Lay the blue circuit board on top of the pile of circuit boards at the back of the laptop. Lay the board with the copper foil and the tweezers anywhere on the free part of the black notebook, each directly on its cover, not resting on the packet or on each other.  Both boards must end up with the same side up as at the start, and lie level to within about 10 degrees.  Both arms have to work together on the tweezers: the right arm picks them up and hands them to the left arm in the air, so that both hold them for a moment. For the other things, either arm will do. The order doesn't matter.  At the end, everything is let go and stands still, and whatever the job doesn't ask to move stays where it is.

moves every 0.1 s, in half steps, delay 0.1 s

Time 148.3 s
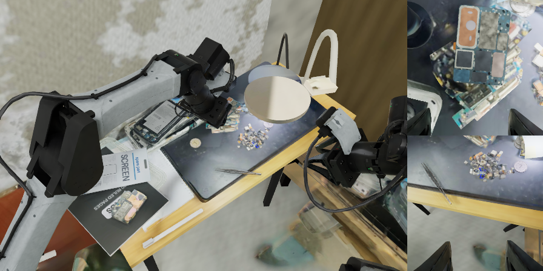C552 R559636342445569547560495579038 L510649382522591535584501446063

R420550504509440519500 L478392459506450494500
R420550504509444519500 L476412459504450494494
R418550503507448518500 L472430460502450494494
R432538496505458516500 L483438473504460492500
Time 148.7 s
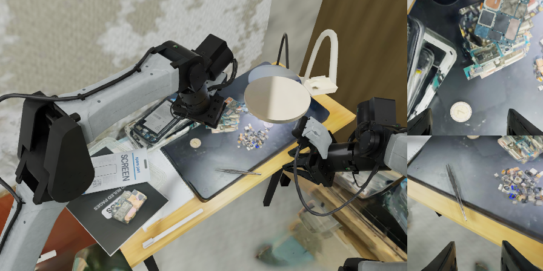C552 R548646345430564531537495593038 L504643373508594533594504466058

R438538497503468514500 L482436469504458492500
R438538503505474514500 L478436461500454492500
R450528493499482512500 L475434453498450492492
R469518480491490510500 L477434453501448488492
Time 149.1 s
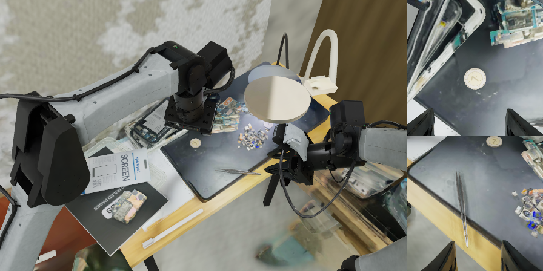C552 R540653347424561523523492597038 L497643365496597524599507486054

R483502483493494510500 L475438453501448488493
R487500485495496510500 L473442450499448488500
R487500485495496510500 L475444449497446486495
R487500485496496508500 L477448447495446484500
